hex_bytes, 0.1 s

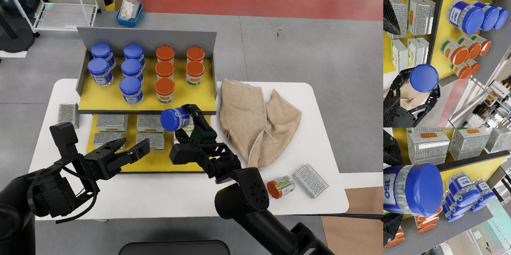R 0 665 374, -48 36 80, 29 -79 53, 68. L -108 608 264, 54 45 71, 78 -57 -24, 92. Camera 866, 5 89 44, 100 -6 0

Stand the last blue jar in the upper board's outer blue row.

8927A2802798833833B418007FE7FA80080080006E
